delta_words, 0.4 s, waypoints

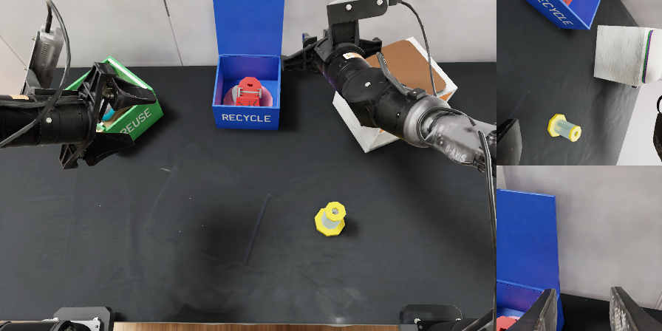R 106 484 490, -19 40 89, 98 0 21, 31. L -175 426 287, 62 65 43, 55 -76 35, 78. Camera 718, -3 90 44, 100 3 0

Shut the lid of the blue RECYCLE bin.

R left 51 up 8 away 28 tipaway 8 cw 7 tipleft 2 open 1 L left 1 away 2 tipright 1 open 1
